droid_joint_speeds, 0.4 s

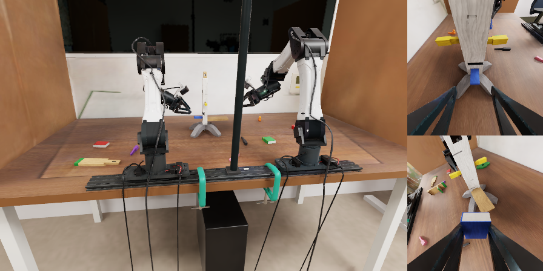R joints -1 108 74 -39 -57 -53, 393 -121 146, 18 83 -52, 90 -36 -25, 40. L joints 2 131 103 -66 58 95, 435 126 119, 1 -85 -52, -100 0 -1, 59. Camera -597 174 378, 93 -11 -36, -12 -99 0

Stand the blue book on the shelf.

[0.20, 0.28, 0.19, 0.35, -0.25, -0.09, 0.72, 0.00, 0.00, 0.00, 0.00, 0.00, 0.00, 0.41]
